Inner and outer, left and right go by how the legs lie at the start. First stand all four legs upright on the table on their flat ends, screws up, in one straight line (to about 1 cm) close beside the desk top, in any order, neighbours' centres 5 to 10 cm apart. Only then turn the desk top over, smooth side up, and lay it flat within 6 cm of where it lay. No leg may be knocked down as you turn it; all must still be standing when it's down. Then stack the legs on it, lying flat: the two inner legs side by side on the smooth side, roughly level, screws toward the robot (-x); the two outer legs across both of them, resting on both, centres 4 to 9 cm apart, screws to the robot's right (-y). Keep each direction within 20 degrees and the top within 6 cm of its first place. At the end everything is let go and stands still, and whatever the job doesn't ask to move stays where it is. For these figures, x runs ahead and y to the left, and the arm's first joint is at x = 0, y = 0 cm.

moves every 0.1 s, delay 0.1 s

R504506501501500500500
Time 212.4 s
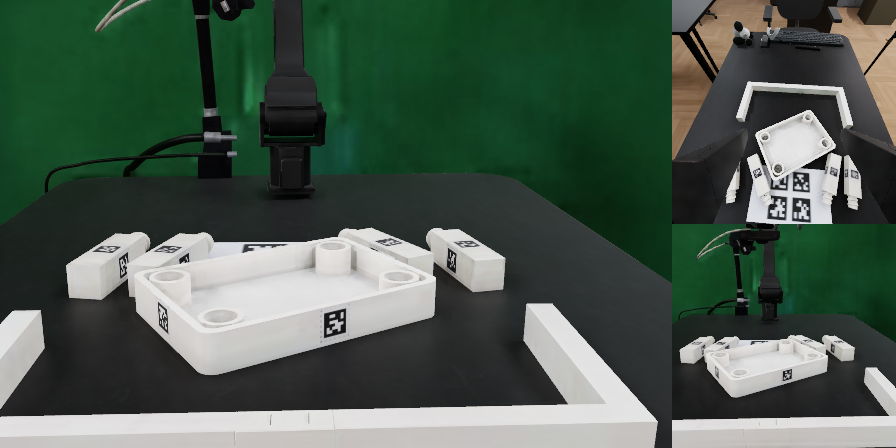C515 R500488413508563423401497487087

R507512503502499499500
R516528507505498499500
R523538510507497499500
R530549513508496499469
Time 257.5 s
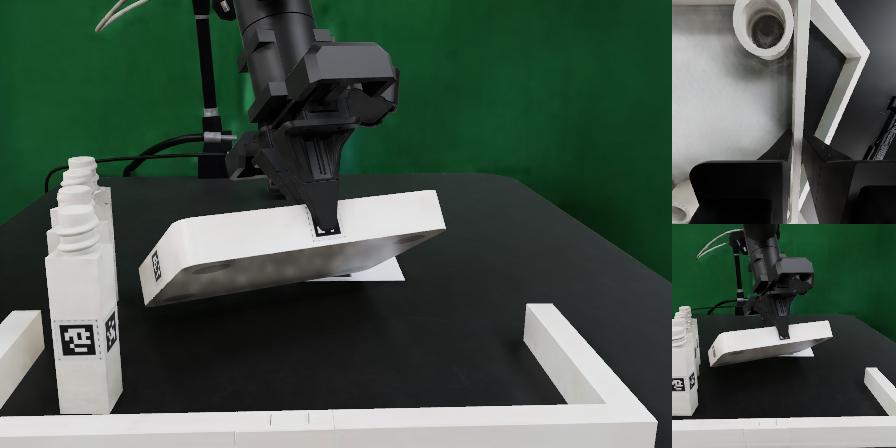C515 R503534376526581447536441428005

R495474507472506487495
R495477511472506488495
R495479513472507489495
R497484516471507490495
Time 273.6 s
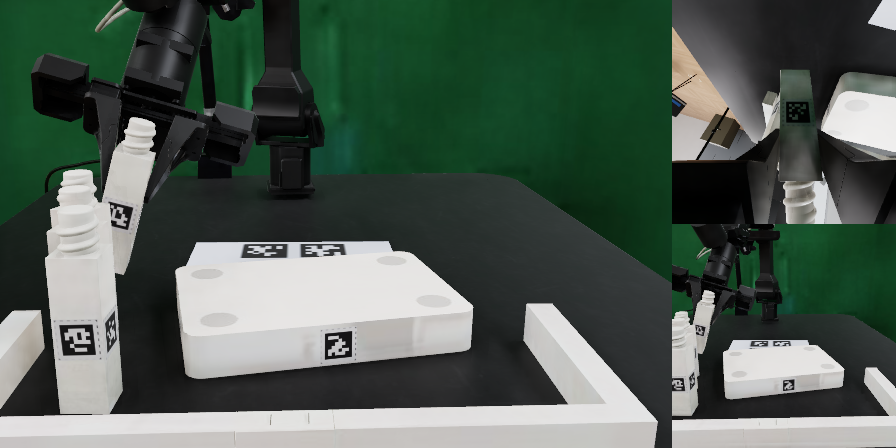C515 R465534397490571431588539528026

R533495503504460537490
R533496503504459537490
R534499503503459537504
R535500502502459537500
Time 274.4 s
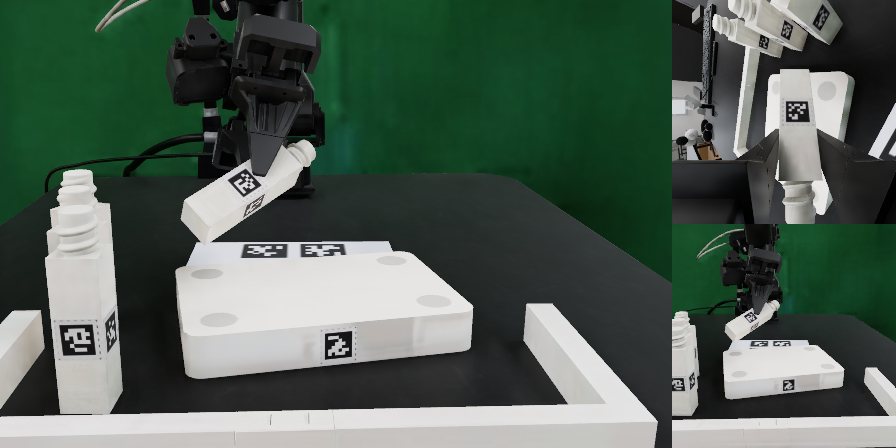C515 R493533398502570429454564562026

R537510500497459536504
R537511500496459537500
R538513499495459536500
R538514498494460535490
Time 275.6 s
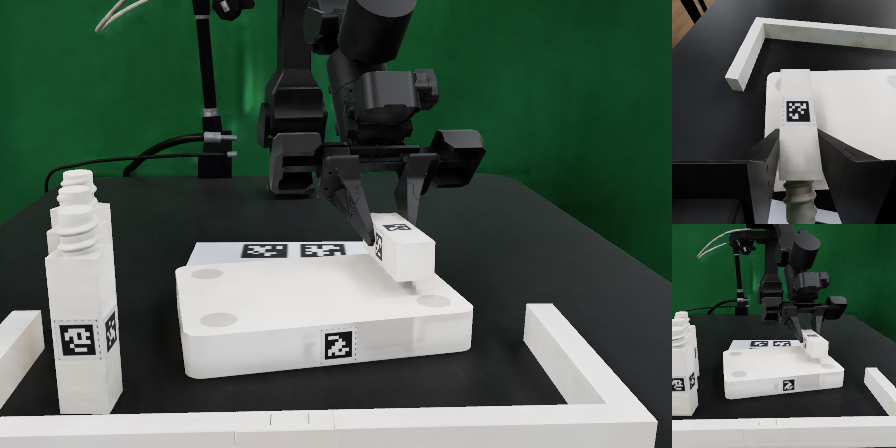C515 R518545398515569429402499478026

R500501500
R500503500
R500506501501500500500
R500507501502500500490
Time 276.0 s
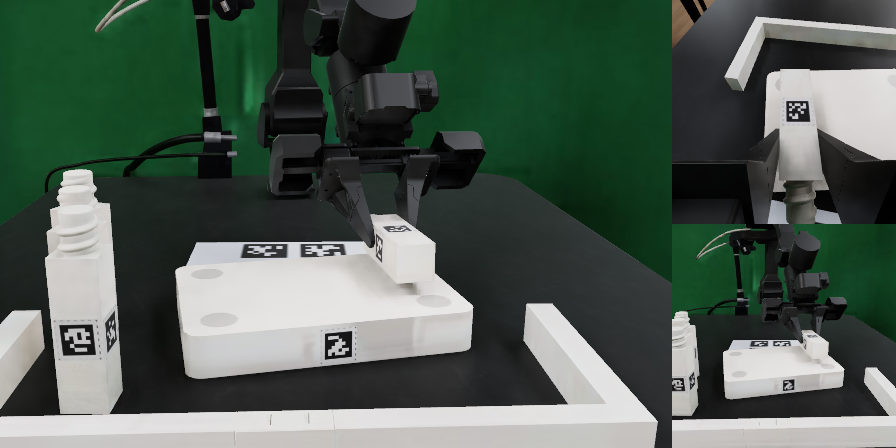C515 R518546398515569429402499478026

R500506501
R501504500500500500504
R501502500500500500517
R500501500500500500517
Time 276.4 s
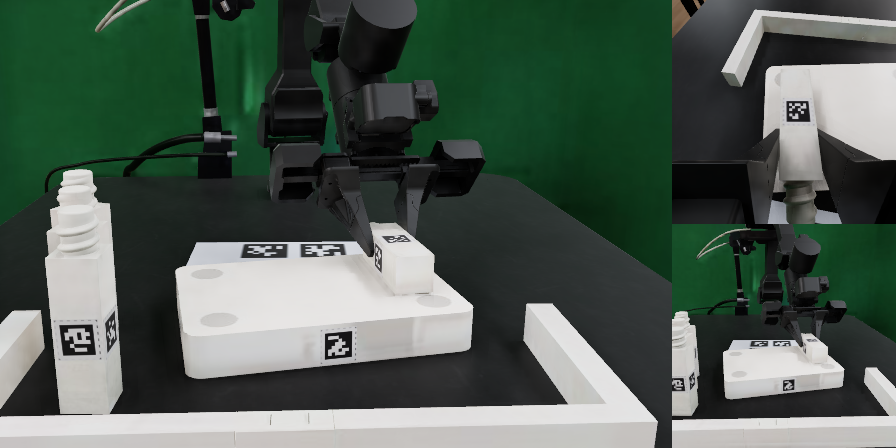C515 R518548398515570430402499478031

R500500500500500500510
hold
hold
hold
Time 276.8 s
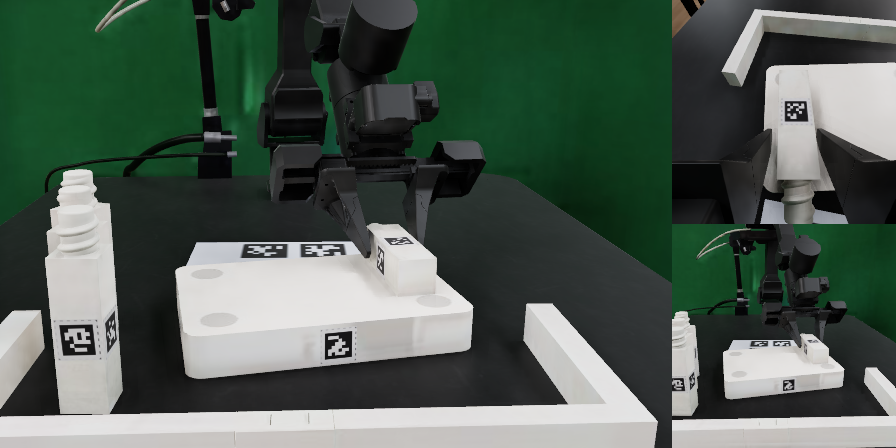C515 R518548398515570430402499478041

R500495502
R499491504
R495483508499498504500
R492477510498495507500
R485478507496485520500
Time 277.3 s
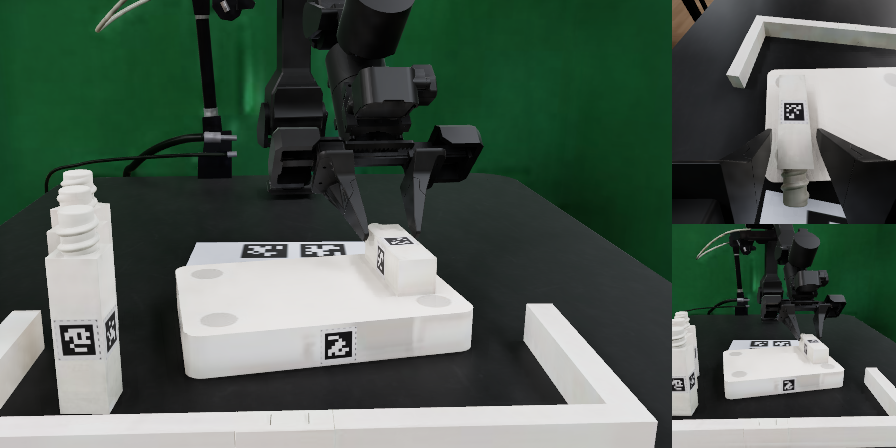C515 R516542401514569429403495475041

R478481502495478530500
R472487497494471539500
R469490494494468543500
R465493493496467546515
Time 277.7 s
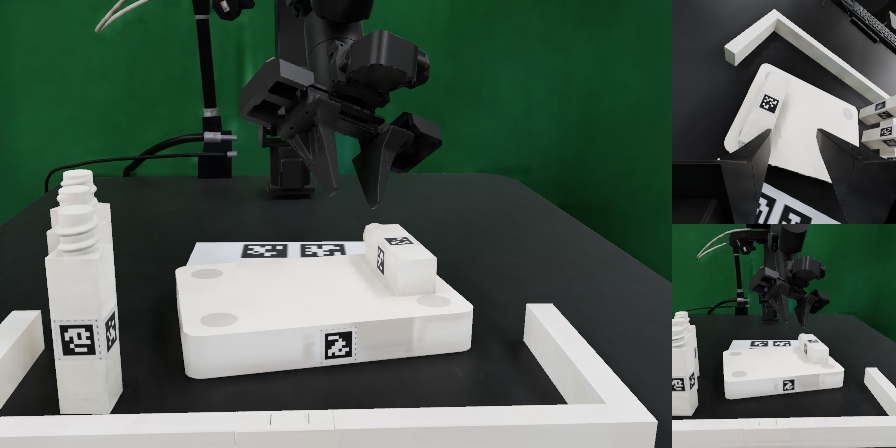C515 R506536400507569428432451445041

R465494493497467547515
R462497492499467547505
R461499492501467546500
R459501492503467546500
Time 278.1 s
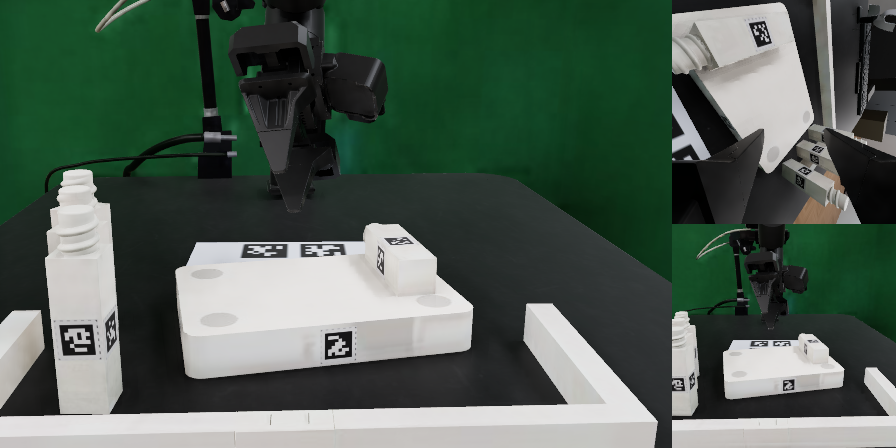C515 R491534397497570429505429430056

R458502492504468546500
R456505492506468546500
R455505492508467547500
R458506492509470543500
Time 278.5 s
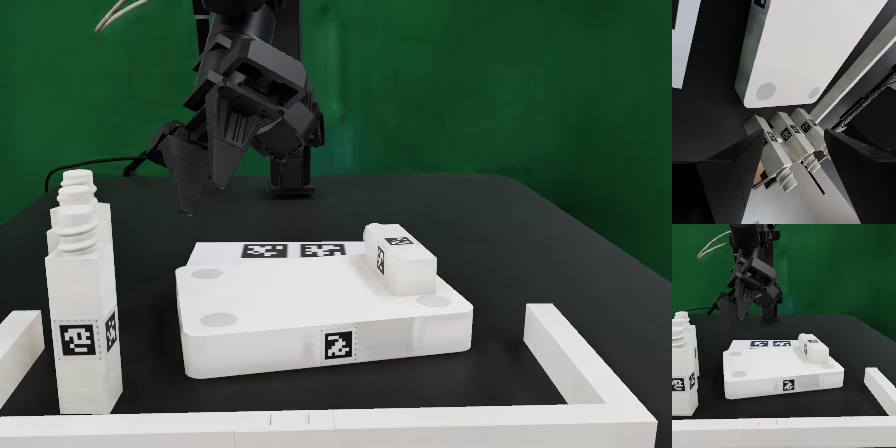C515 R473536393487571431573459445056

R461507492510472539500
R472505495507480527500
R482504497505487517500
R492502499502495507500
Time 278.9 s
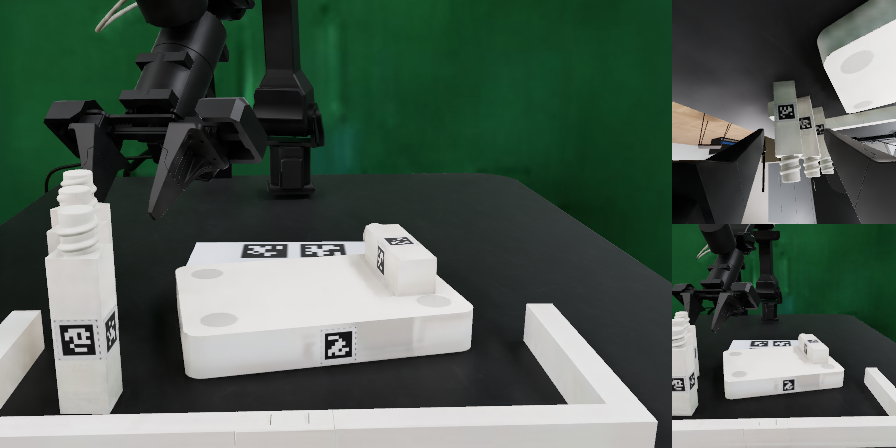C515 R461538391479571433595498469056

R497500499
hold
hold
hold
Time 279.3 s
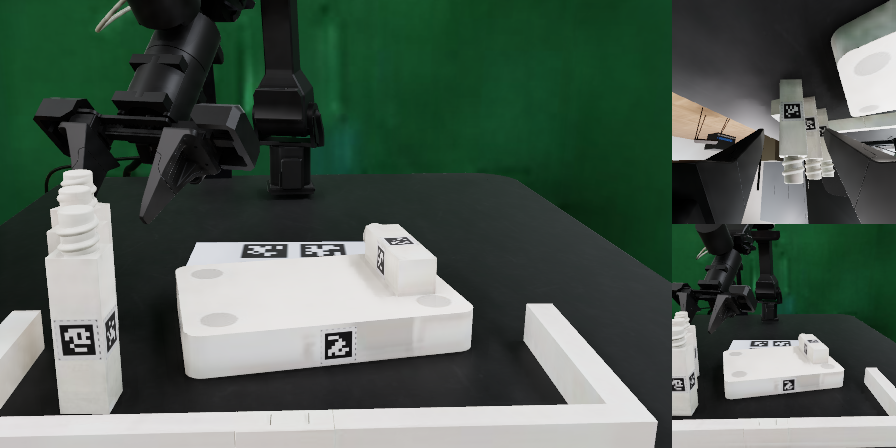C515 R461538391479571433595500470056

R499502497
R498502494
R497505487
R495508483
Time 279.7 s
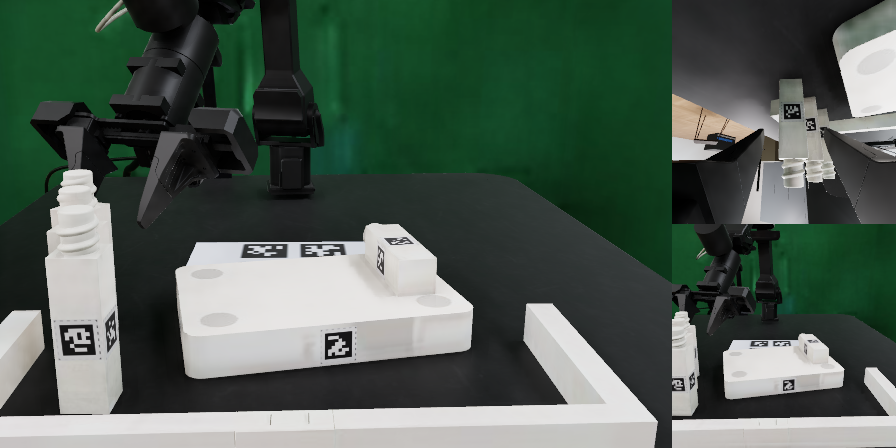C515 R460539388479571433595500470056

R494509483
R494508484
R497505489
R498502494
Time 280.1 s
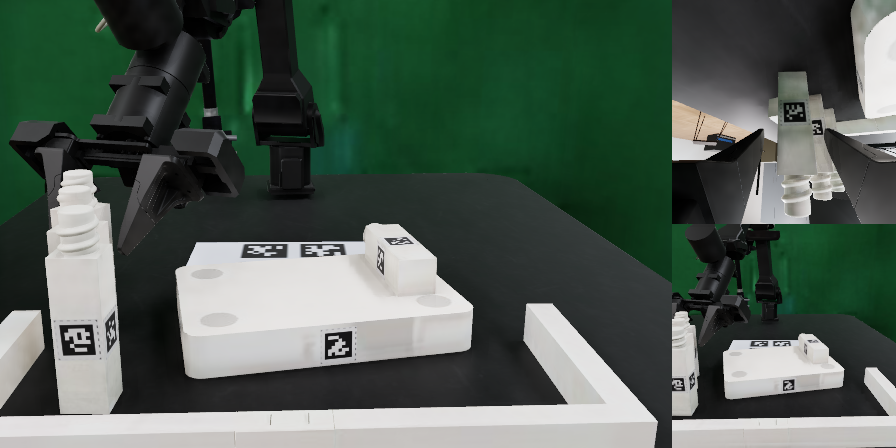C515 R458543382479571433595500470056

R500501498500499500463
R500500499500499501463
R500501500500500501478
R500500500500500500493
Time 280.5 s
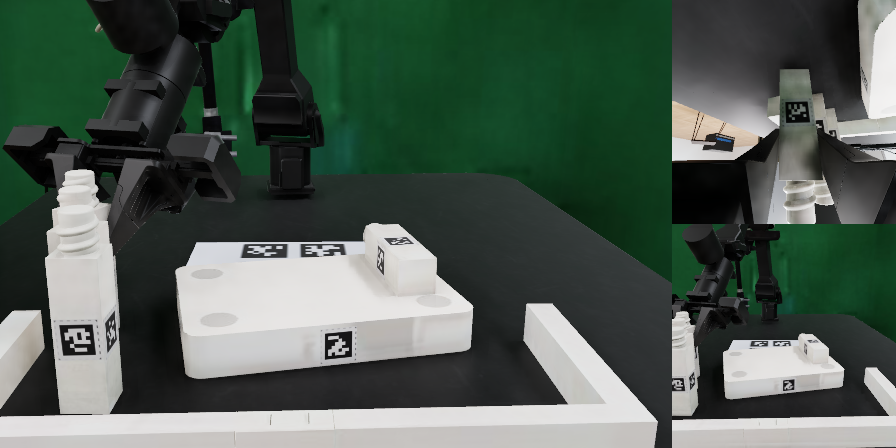C515 R458543382479571433596500471026

R500500500500500500494
R500500500500500500494
R500495500500500499504
R500491500500501498490
R503481502499508491490
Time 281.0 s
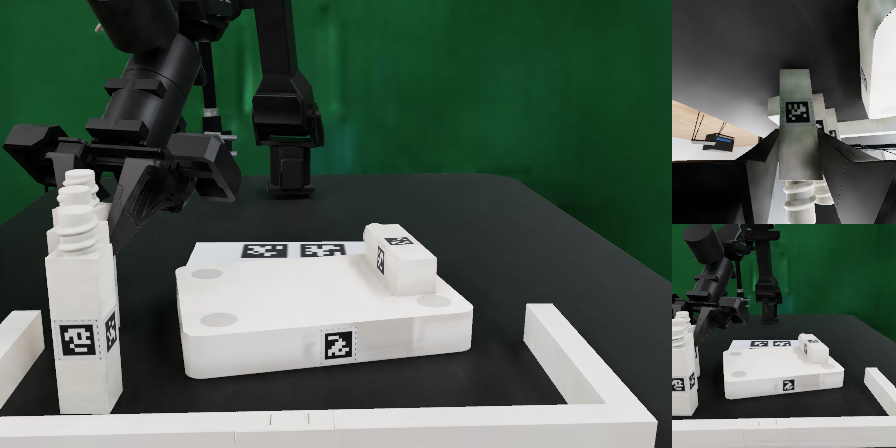C515 R458542382479571433595500470026

R506476504497514484504
R512476506495524472500
R516479508493531463500
R521484509493537458490
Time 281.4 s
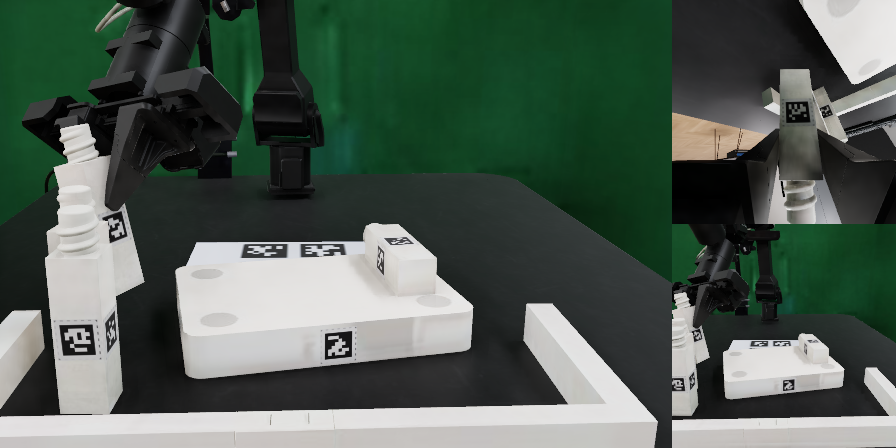C515 R462533384483574435576467444026

R524489509493538457490
R527495509494537457490
R528499509494537457504
R532504510495537457500
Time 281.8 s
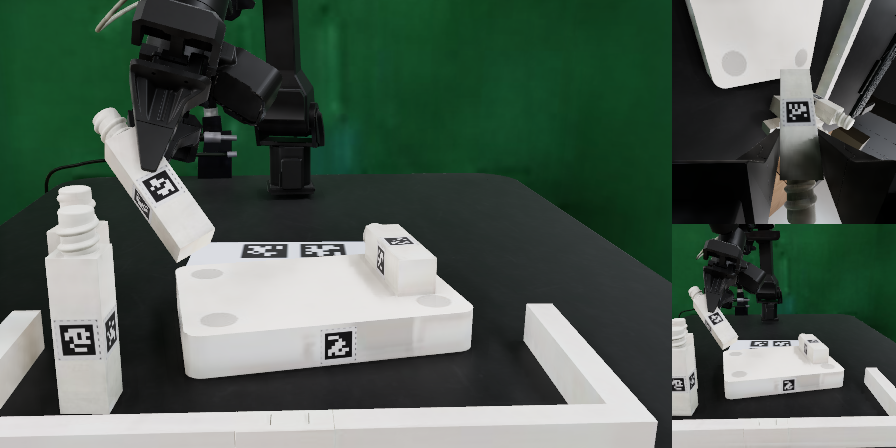C515 R472530388491576435508436424026

R535508510496537456500
R538512509497536455500
R540515509497535454490
R542518509499534455490
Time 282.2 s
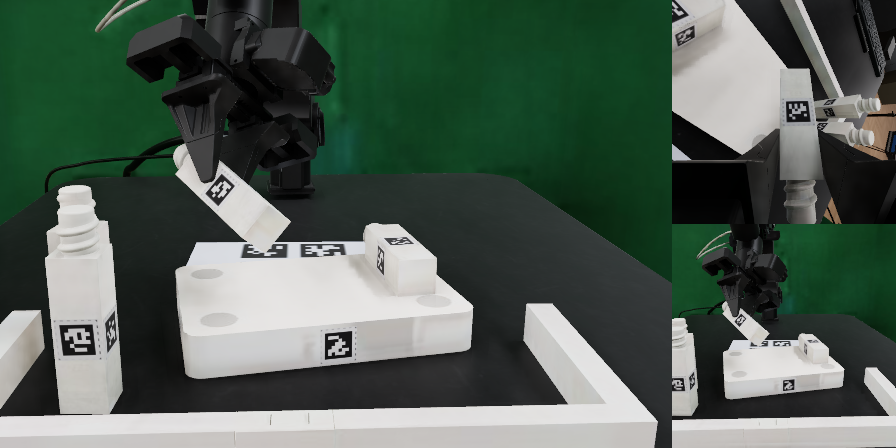C515 R487535392502574433435450442026

R543520509500533455504
R536521508501526462500
R529521506501520470500
R516515503501510484490
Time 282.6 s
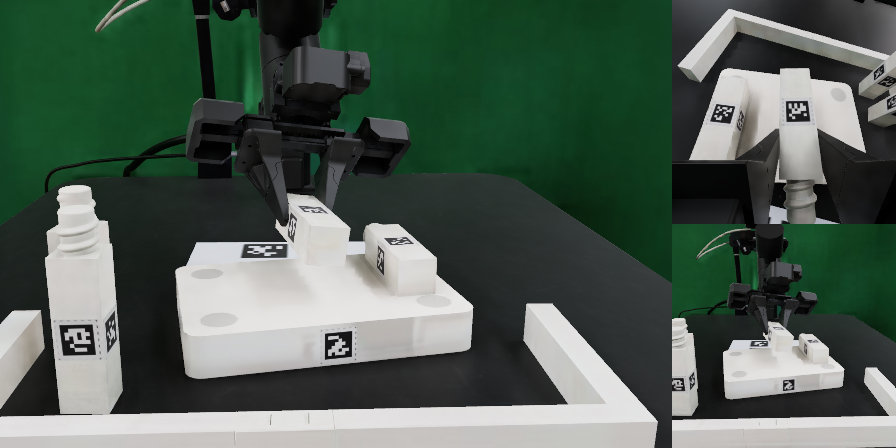C515 R502543395513570430403494475026

R507510501500504494490
R501504500
R500501500500500500504
hold
